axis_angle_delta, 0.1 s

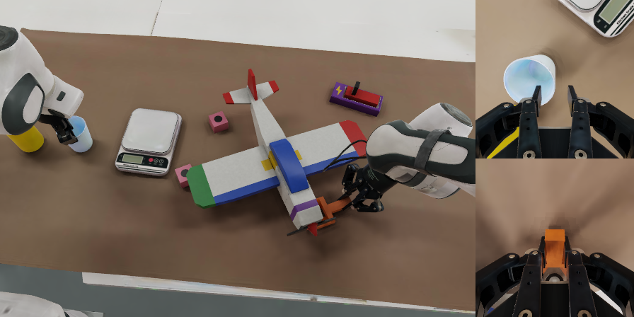R 364 -252 25, -18 36 -92, -91 -42 1, 23. L 449 464 109, 10 7 -99, -83 -54 -12, 36. Camera -4 8 856, 49 3 -87, 9 -100 2

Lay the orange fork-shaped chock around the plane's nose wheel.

right position: -0.3 1.0 -0.6; rotation: -0.38 -0.67 0.63 1.0; gripper: 0.0
left position: 0.0 0.0 0.0; rotation: -0.21 -0.12 -0.97 0.1; gripper: 3.6
